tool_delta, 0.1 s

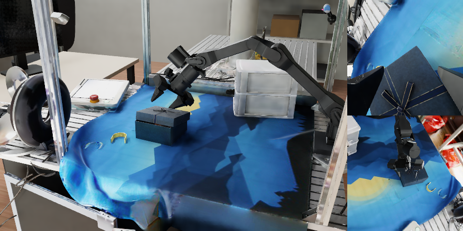R -46 507 1256, -66 75 6, 70 58 42, 86. Camera 600, 0 40 91, 100 0 0

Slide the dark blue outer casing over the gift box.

R491490501501500500500
